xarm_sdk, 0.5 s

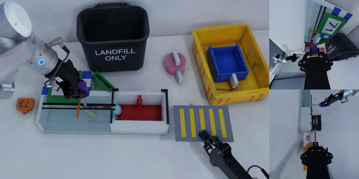R 451 -195 94, 85 53 -2, 2 1 100, 6. L 558 90 160, 11 -36 -93, 98 21 3, 22. Camera 203 -19 744, 51 -2 -86, -4 -100 0
right.set_servo_cartesian([450.5, -194.6, 93.9, 91.2, -0.3, 121.8])
right.set_gripper_position(73)
left.set_servo_cartesian([557.7, 90.1, 160.4, 178.2, 21.9, 101.5])
left.set_gripper_position(269)

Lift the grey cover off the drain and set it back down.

right.set_servo_cartesian([454.3, -200.3, 104.9, 89.7, 0.2, 121.9])
right.set_gripper_position(0)
left.set_servo_cartesian([558.2, 93.2, 142.3, 178.5, 21.8, 101.6])
left.set_gripper_position(0)
